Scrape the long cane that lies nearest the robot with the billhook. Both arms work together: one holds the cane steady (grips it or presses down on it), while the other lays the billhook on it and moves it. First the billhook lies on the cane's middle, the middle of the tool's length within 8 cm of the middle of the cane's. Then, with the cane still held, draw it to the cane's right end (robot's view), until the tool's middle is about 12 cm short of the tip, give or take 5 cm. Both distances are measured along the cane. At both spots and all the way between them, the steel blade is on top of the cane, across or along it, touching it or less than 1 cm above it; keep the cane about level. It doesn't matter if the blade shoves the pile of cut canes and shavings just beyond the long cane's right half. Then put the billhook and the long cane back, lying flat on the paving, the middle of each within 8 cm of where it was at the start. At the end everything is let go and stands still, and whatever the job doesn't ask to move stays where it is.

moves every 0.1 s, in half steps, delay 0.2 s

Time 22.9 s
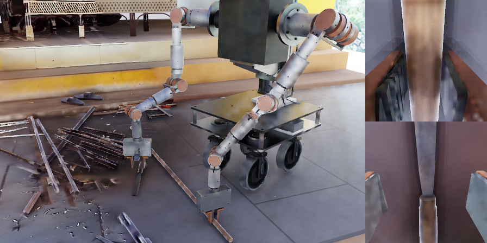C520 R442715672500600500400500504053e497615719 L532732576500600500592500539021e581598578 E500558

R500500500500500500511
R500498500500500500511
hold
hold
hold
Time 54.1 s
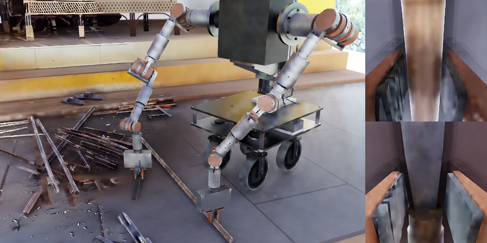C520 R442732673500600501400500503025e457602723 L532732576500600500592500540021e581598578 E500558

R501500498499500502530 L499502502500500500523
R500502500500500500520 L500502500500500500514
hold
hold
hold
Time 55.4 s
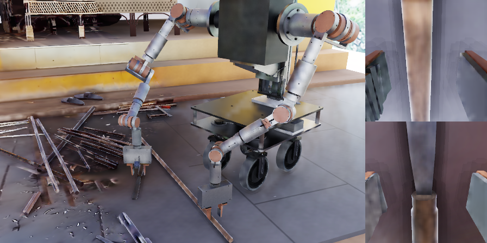C520 R442723671501600500400501503054e451600730 L532724577500600500592500540043e595606568 E500558

R497474500 L501476498
R497476500 L500476500
R500488500 L500488500
hold
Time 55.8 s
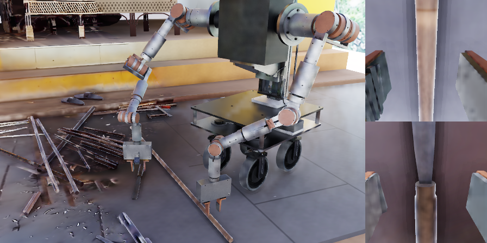C520 R442718672501600500400501503054e448599733 L532718576500600500591500540043e599608565 E500558

hold
hold
hold
hold
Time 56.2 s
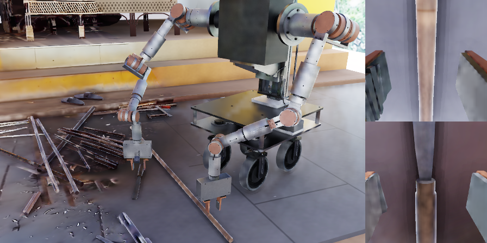C520 R442718672500600500400500503054e448599734 L532718576500600500591500540043e600608565 E500558

hold
hold
hold
hold
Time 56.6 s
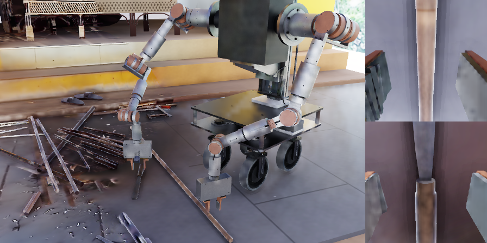C520 R442718672500600500400500503054e448599734 L532718576500600500591500540043e600608565 E500558

hold
hold
hold
hold
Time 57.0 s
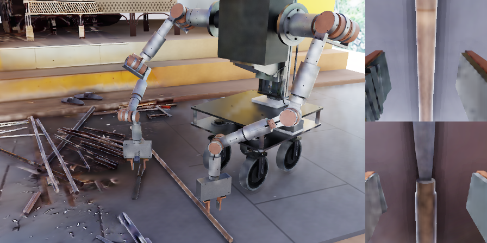C520 R442718672500600500400500503054e448599734 L532718576500600500591500540043e600608565 E500558

hold
hold
hold
hold
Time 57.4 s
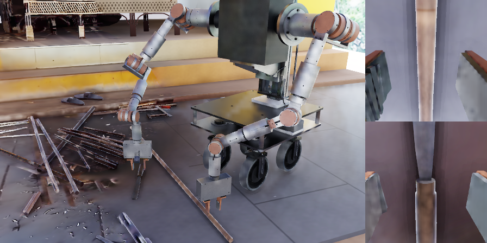C520 R442718672500600500400500503054e448599734 L532718576500600500591500540043e600608565 E500558

done
